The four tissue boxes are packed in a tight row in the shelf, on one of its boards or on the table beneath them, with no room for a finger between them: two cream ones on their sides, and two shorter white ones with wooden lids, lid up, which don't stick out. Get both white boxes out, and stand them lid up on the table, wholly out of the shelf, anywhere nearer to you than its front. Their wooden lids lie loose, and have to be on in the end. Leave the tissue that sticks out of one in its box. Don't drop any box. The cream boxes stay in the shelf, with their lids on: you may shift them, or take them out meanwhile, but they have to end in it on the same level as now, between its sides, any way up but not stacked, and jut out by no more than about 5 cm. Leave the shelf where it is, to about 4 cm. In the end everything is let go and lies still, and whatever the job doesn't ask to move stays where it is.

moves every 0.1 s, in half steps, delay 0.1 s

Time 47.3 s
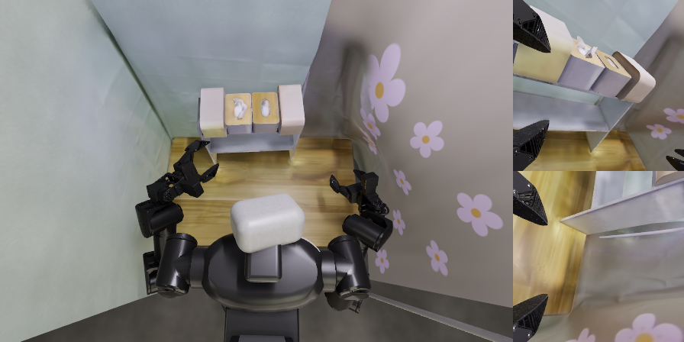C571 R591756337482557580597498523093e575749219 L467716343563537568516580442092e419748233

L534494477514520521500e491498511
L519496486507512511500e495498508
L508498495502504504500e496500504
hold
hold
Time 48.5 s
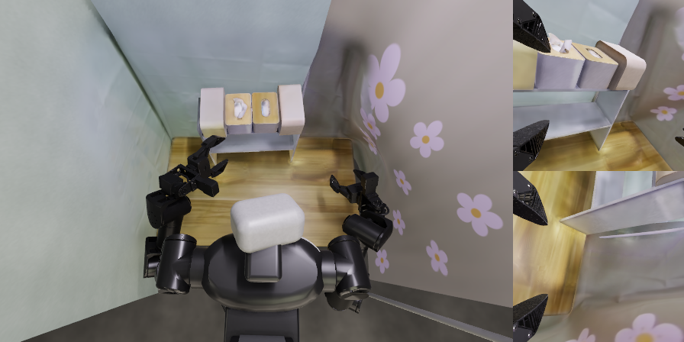C571 R591756337482557580597498523093e575749219 L476715349561541567502584447092e416747245

L540504553498496504500
L543506555500496504500e529502564
L541508561500494504500e535500565
L543506555498496502500
L523512558
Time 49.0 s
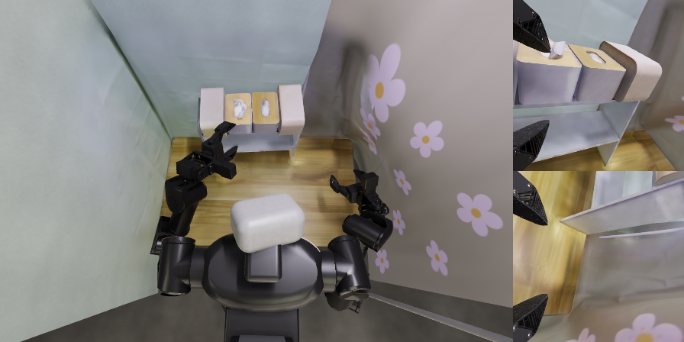C571 R591756337482557580597498523093e575749219 L485717364555543571502585447092e421747260

L507518566
L498516544
L498512524
L502512520
L501526514
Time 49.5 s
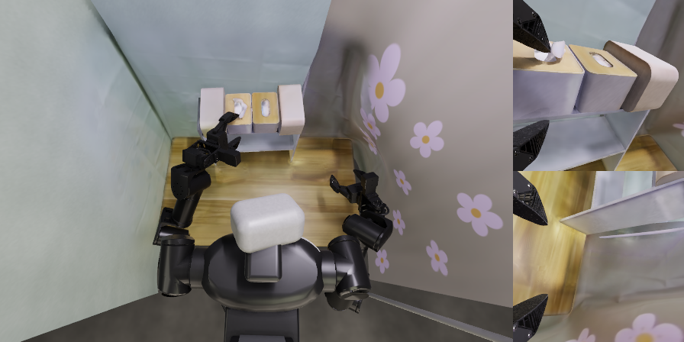C571 R591756337482557580597498523093e575749219 L486720374555544571502585447092e423746267

L500536506
L500538498
L498532496
L499524484
L500522472494500500500
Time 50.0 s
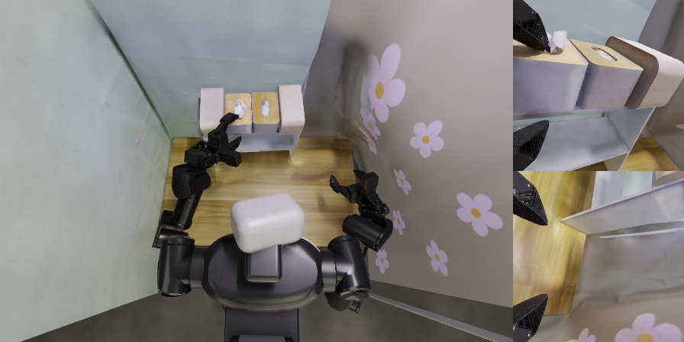C571 R591756337482557580597498523093e575749219 L487723376555542572502586449093e422747264

L500522470500500502500
L500520474510500501500
L500518480520502502500
L501516484524502502500e473498440
L497512492526500502500
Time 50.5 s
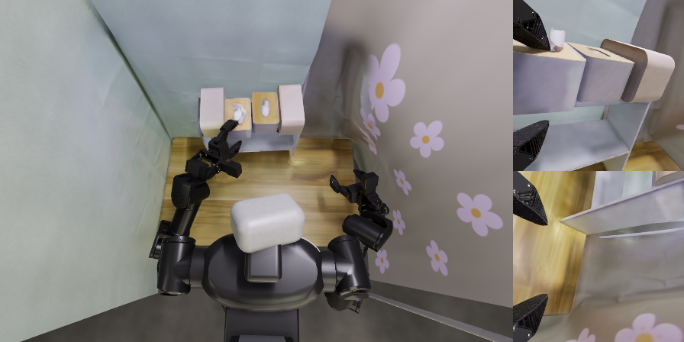C571 R591756337482557580597498523093e575749219 L487724371555532577502592460093e420748254

L498510496528500502500
L496504500528500502500
L496502504528500504500
L496502504516498503467
L498506502502500502467
